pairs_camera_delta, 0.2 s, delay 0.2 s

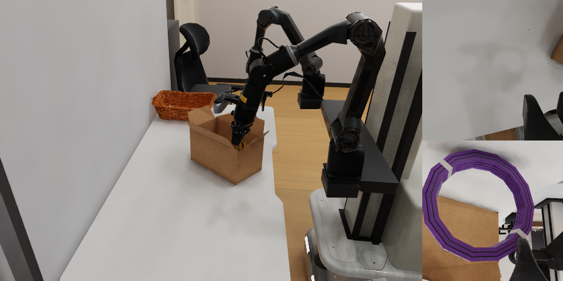R 208 -144 1557, 4 91 -41, 100 -2 5, 40. L 75 -5 1029, -24 80 55, 32 -47 82, 23. Camera 758, 0 -87 -49

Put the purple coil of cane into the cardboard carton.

R: position x=-26 y=-29 z=-14 rotation rx=+19.5 ry=-29.5 rz=-0.2 grip=+1 | L: position x=+0 y=+0 z=+0 rotation rx=-0.1 ry=+0.0 rz=+0.0 grip=+1
